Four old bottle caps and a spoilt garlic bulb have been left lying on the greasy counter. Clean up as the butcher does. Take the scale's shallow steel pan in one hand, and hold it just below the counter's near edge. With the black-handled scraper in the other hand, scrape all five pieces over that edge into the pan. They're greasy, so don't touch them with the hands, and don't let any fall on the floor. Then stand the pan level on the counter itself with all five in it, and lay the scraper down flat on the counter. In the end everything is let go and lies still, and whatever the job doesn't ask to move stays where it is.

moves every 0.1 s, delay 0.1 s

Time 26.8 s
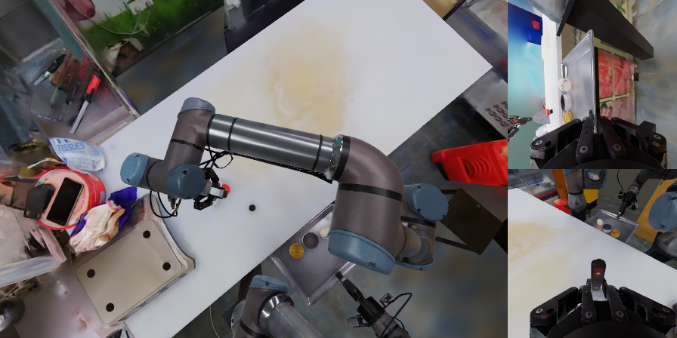C581 R474689257553584486475499403026 L583731179449559562537580454007

R570498482497500488490
R576496480498500493490
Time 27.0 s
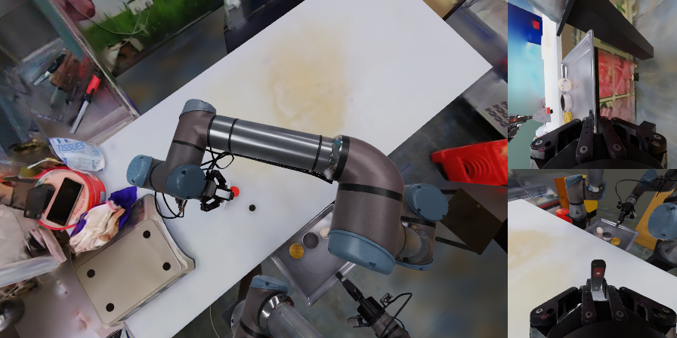C581 R482690255559579484475499403026 L583731179449559562537580454007

R580496479499501497490
R583498478
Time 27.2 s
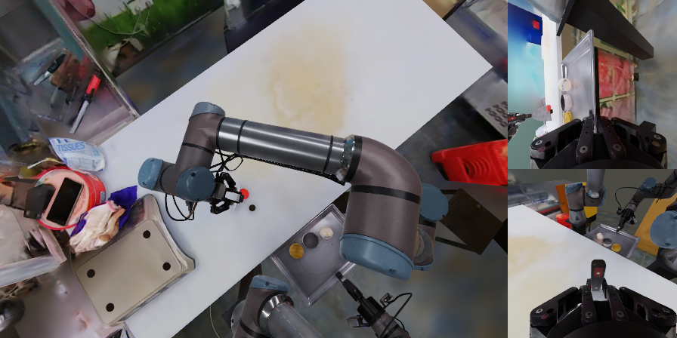C581 R491689252561577484475499403026 L583731179449559562537580454007

R584498478
R585499477500502500490
